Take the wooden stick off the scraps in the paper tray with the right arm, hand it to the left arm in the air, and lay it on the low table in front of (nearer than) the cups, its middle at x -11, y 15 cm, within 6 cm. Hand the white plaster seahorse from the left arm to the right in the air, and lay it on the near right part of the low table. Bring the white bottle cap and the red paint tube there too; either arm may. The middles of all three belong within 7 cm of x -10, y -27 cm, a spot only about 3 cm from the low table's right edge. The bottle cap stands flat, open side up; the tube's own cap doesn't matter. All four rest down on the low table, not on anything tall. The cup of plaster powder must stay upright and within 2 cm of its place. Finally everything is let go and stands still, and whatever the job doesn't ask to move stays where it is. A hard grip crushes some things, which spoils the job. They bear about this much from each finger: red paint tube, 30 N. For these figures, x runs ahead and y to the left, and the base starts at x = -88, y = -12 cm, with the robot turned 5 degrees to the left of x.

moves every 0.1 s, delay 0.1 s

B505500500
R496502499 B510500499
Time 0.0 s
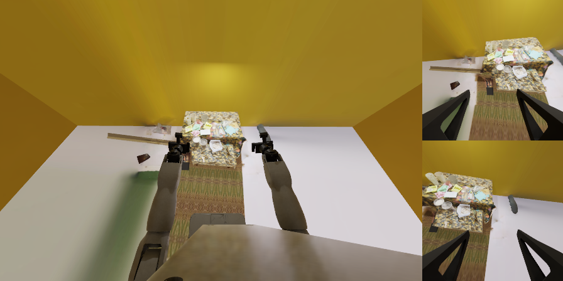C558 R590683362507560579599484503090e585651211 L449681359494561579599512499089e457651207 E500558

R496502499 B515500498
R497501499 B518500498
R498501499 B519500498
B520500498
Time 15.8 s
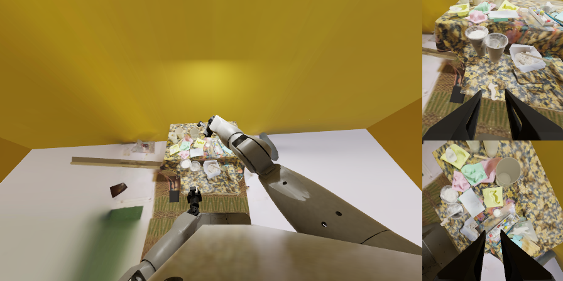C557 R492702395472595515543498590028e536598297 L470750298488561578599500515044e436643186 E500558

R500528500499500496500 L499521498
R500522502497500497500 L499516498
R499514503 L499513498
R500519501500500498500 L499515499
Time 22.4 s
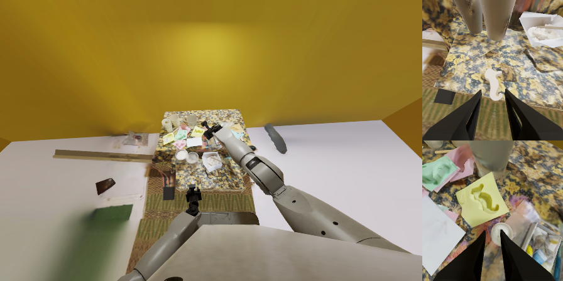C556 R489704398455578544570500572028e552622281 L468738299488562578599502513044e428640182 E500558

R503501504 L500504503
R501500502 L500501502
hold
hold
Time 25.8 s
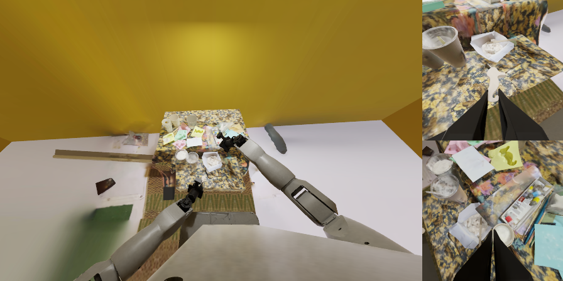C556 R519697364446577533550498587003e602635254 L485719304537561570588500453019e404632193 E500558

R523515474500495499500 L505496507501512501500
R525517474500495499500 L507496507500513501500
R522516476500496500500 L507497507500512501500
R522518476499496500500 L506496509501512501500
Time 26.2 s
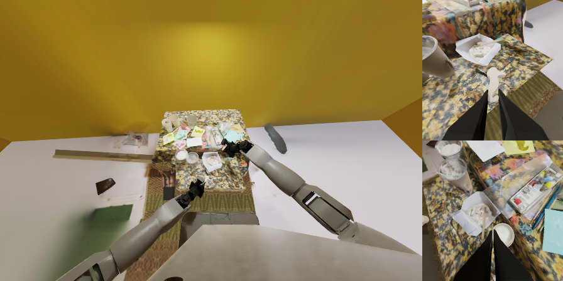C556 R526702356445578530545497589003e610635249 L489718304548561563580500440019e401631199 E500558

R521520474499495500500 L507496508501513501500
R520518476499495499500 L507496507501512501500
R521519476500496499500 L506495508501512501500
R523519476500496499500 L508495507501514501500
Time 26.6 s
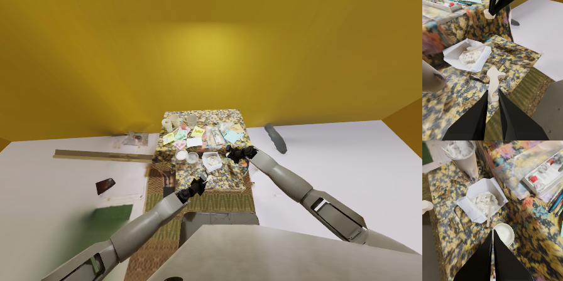C556 R535709347443578526539498592003e617634243 L493717306559561552566500425019e398630207 E500558

R520519477500496500500 L507496508501512501500
R521520475499495499500 L506495510501512501500
R522520475500495499500 L508496508500513500500
R521518478500496500500 L507496508501512500500
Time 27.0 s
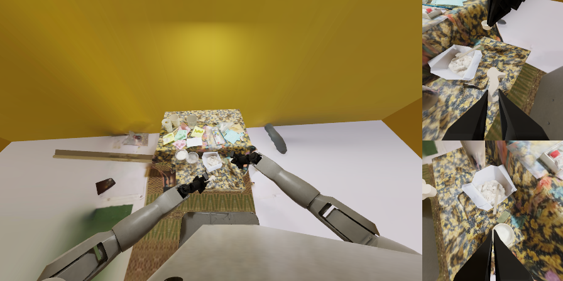C556 R541715338441577523532497595003e622632238 L498716306568562539550500414019e398629214 E500558

R522521477499496499500 L507495511502512500500
R522523475499496499500 L509495508501514500500
R518519479500496500500 L508494508501512500500
R514520485 L509493511501511500500
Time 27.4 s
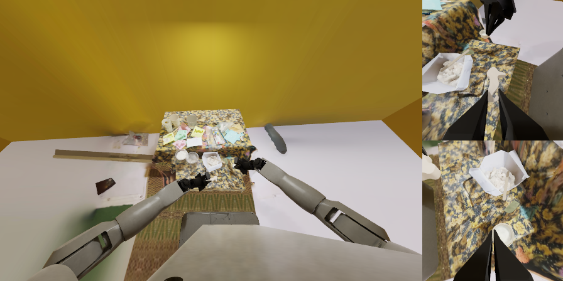C556 R547722331440577520528497596003e625631235 L500716307573562528536500407019e398629221 E500558

R510521490 L510494508501511500500
R506519494499499499500 L510495508501511500500
R502512496 L507496506501507499500
R498510498 L506497506501506500500
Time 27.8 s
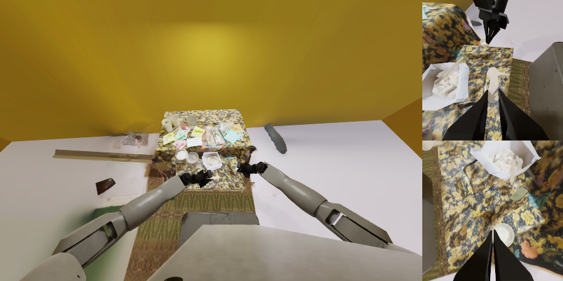C556 R553730327441578518527498596003e626632233 L504714310577562517521500402019e399629227 E500558

R498509500 L505497504501506500500
R498508501 L506498502500506500500
R499507501 L505496505500505499500
R499507501 L505496505501505500500
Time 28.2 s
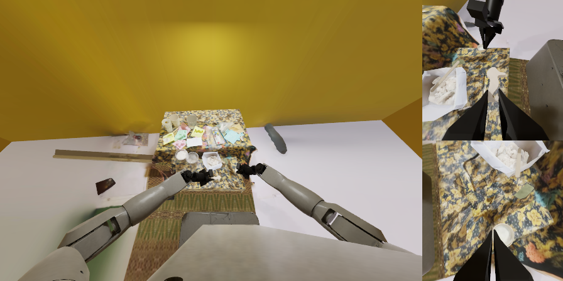C556 R552734326440578518526498596003e623633234 L506714310578562509512499401019e401629231 E500558

R500507501 L504496505501505500500
R499506501 L505497503500505500500
R498503501 L503498503
R499501502 L502498503
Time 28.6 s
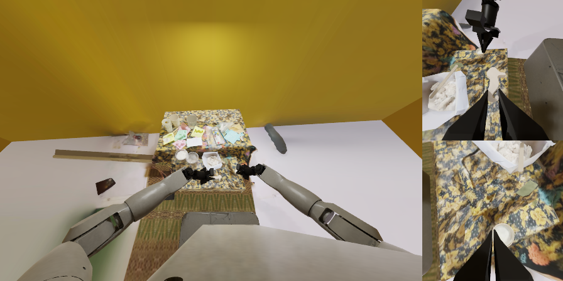C556 R552737325440578517526499597003e622634234 L507714311578562505507500400019e402629234 E500558

R499499503 L501498501
R500499502 L500499501
R500499502
hold
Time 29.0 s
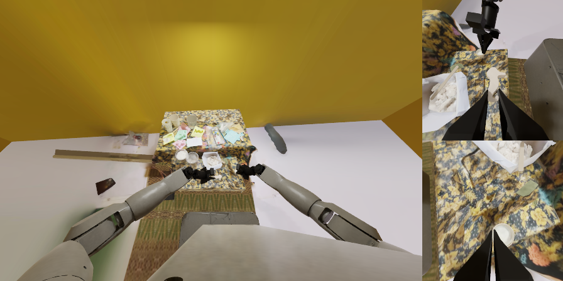C556 R552737326440578517526498597003e622634234 L507713311578562505507500400019e402629235 E500558

hold
hold
hold
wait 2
R500499500500500500540
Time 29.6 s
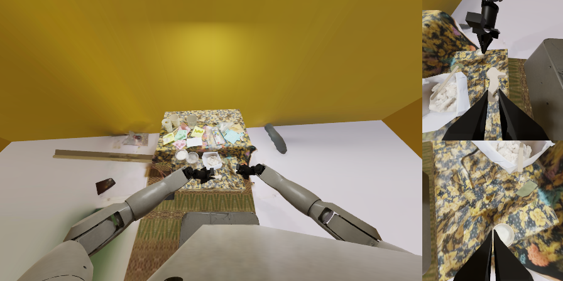C556 R552737326440578518526498597003e622634234 L507713311578562505507500400019e402629235 E500558

R500499500500500500540
R499478499501500503540
R499456499502500505525
R489447493502501508513
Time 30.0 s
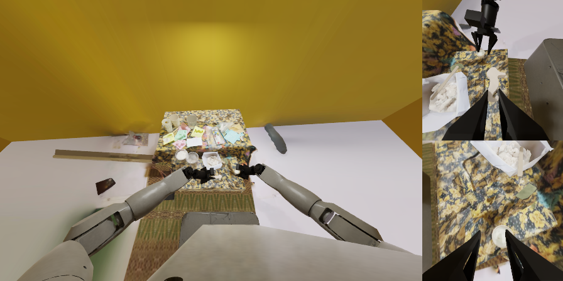C556 R550732326438577518526498597050e623633233 L507713311578562505507500400019e402629235 E500558

R486456486502501507505
R476472476501500506500
R470484471499500506500
R469488474499500506500
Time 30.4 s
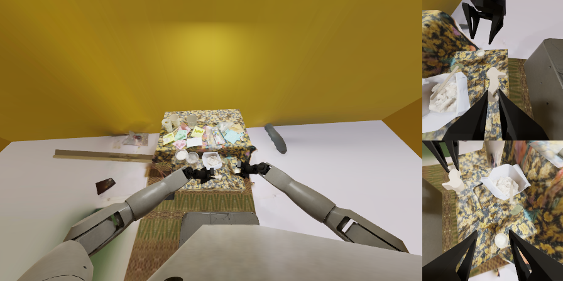C556 R543715322431569522527496596059e630630227 L507713311578562505507500400019e402629235 E500558

R469487479500501506500
R470487480501501505500
R469487479500500505500
R470494482500500505500
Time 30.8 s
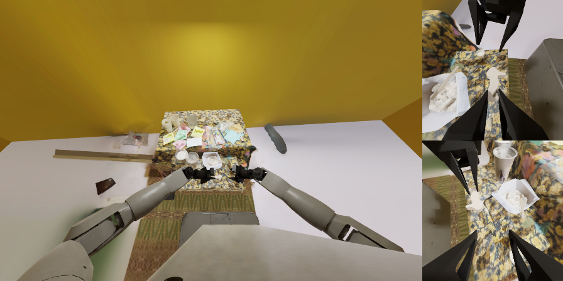C556 R533711315427565523528496596059e629631222 L507713311578562505507500400019e402629235 E500558

R474499488500501504500
R476500491
R482500493
R487504498
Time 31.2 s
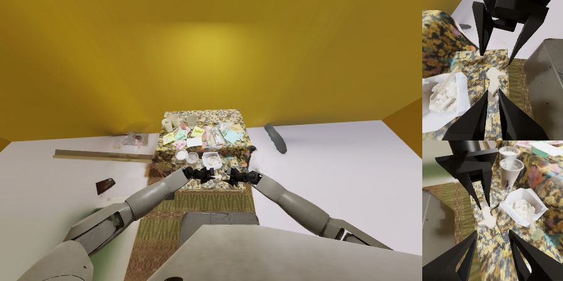C556 R523710311424561524528497596059e626634220 L507713311578562505507500400019e402629235 E500558

R491506501
R491506500
R493505501
R494503503
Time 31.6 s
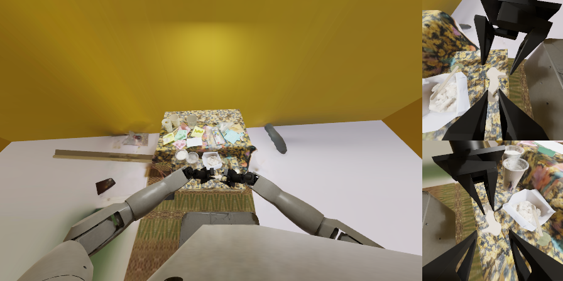C556 R518712311424561524528498596059e622636220 L507713311578562505507500400019e402629235 E500558

R494503503
R494504502
R496503501
R498501500
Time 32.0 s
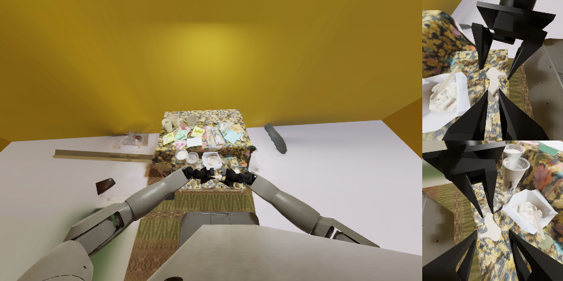C556 R516713311424561524529498596059e620637221 L507713311578562505507500400019e402629235 E500558

hold
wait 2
R500500500500500501495
R500500500500500501495
R501500500500500500490
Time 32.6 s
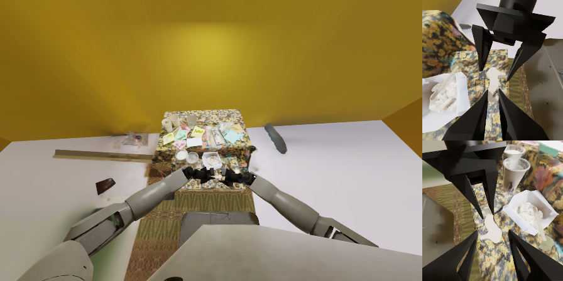C556 R516714312424561524528498596054e620637221 L507713311578562505507500400019e402629235 E500558

R500500499500500500490
R500499500500500500490
R500500500500500500490
R500500500500500500490
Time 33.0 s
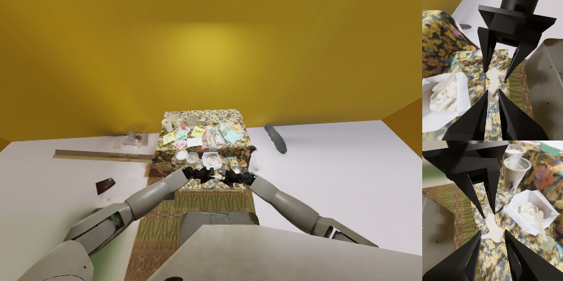C556 R516714311424561523528498596043e620637221 L507713312578562505507500400019e402629235 E500558

R500499500500500500495
R500499500500500500495
R500500500500500500495
R500500500500500500505
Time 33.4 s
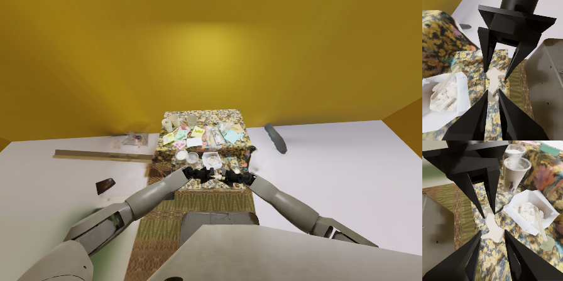C556 R516714311424561523528498596043e620637221 L507713312578562505507500400019e402629235 E500558

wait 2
L500500499500500500521
L500500500500500500522
R515501499500495500500 L493494500501500500515
R530503498500490500500 L486489500
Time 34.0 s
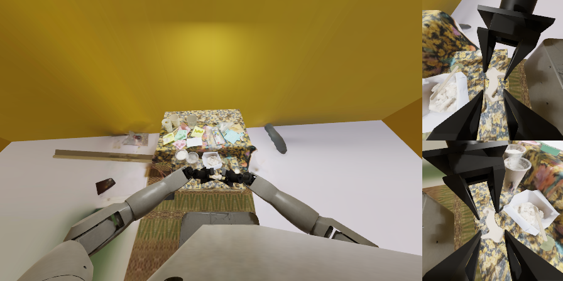C556 R516713311423560522526498596043e622636222 L507713311578562505506500400039e401629235 E500558

R541504500500487500500 L480486499
R535505505500493498500 L483492501
R530506504500495499500 L484493502500501501500
R529507499500493500500 L484491501499503501500
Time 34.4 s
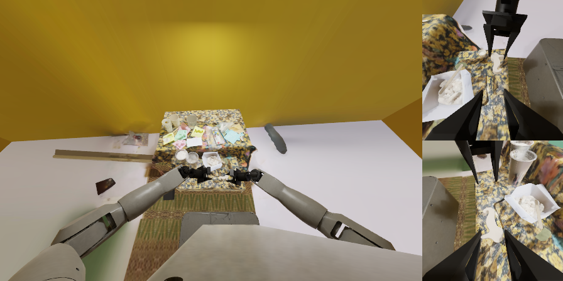C556 R531716312422561513515498599043e627632225 L501709312578563505505501400039e396626234 E500558

R532510495500491500500 L482488503500504501500
R524508498500495499500 L485492505
R528511501500498499500 L484492508501503502500
R529514501 L484490505501506502500
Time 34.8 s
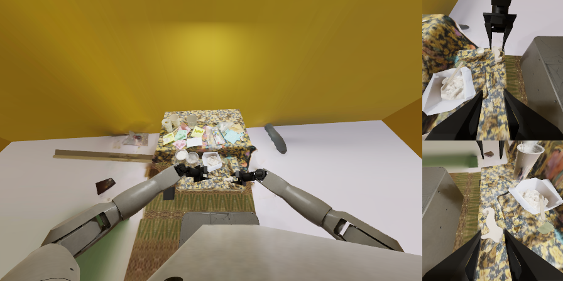C556 R538720309421561506507499600043e629630226 L496706312577563501501500400039e393623235 E500558

R533518499500498500500 L482488507501507502500
R523513500 L485492508501503502500
R519513500 L485493508501503502500
R518514500 L486493505501505502500
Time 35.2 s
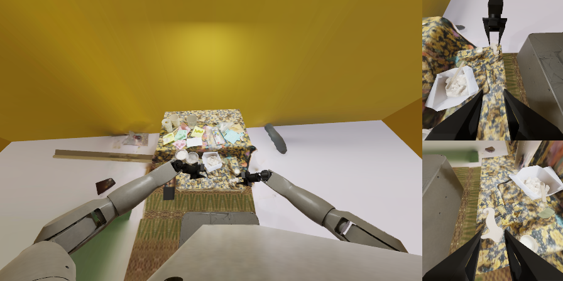C556 R549726309421561505505498600043e630630227 L491702314576565495494500400039e391620237 E500558

R518514500 L485493505501506502500
R517514499 L486493508501504502500
R507507499 L490496506
R501506500 L491497505500502502500
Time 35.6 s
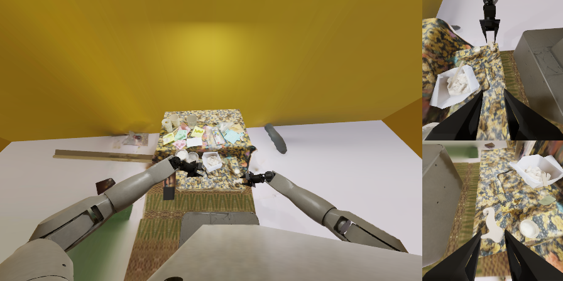C556 R557732308421562505505498600043e630630227 L487700314575566490487500401039e389618239 E500558

R498507501 L491497503500503502500
R498508501 L490496504501503502500
R500508500 L490496506
R500507499 L491496505501502501500
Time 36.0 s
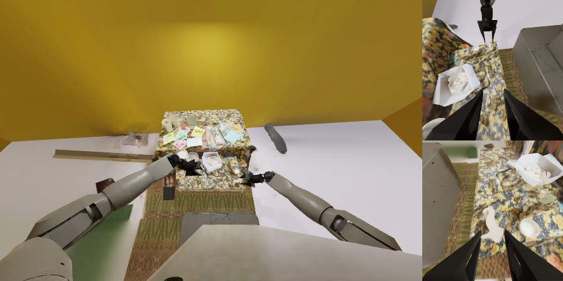C556 R556734309421561506506498600043e628631228 L485698315573567487483500401039e389616241 E500558

R500507499 L492497503
R499507500 L492497504500502501500
R499506500 L492497503
R499503500 L495498504
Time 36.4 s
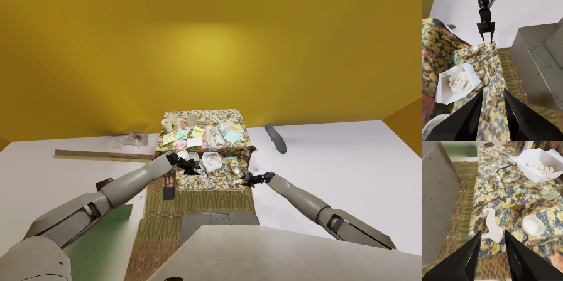C556 R557737309421561506506498600043e627632229 L483697316572568485480500402039e388615242 E500558

L497499502
R499498500 L498500501
hold
L498500501
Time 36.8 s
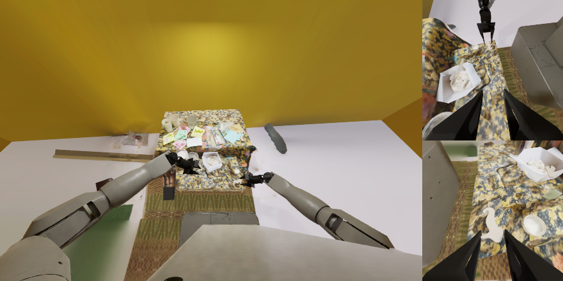C556 R557738309421561506506498600043e626632229 L482697316572568485480500402039e388615242 E500558

L498500501
hold
hold
hold
hold
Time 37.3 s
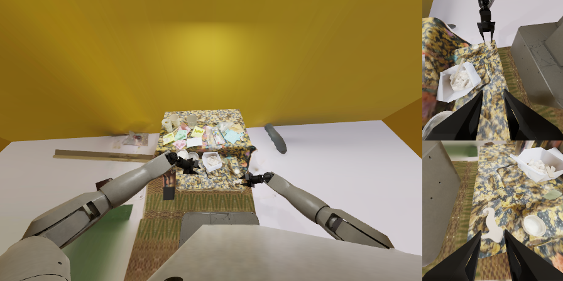C556 R557737309421561505505498600043e626632229 L481697316572568485480500402039e388615242 E500558

hold
R500500500500500500514
R500500500500500500511
R504480503499504497507
R509460506498508494500
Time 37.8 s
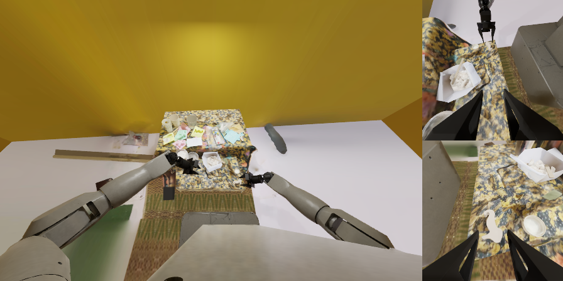C556 R557737309421561505506499600053e627632229 L481697316572568485480500402039e388615242 E500558

R500461517499510493500
R496479524498511492500
R486490525498510493500
R470488525499508495500
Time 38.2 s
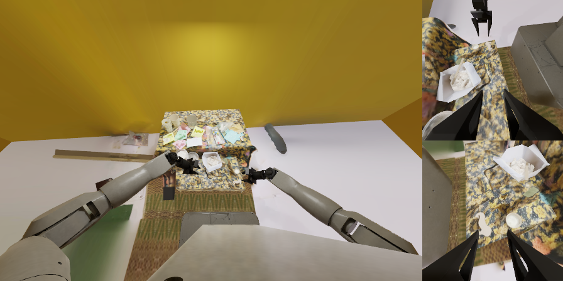C556 R558726316430570513520501598053e633628227 L481697316572568485480500402039e388615242 E500558

R469488529499509495500
R474491531499509494500
R475491531499509494500
R475491531499509494500
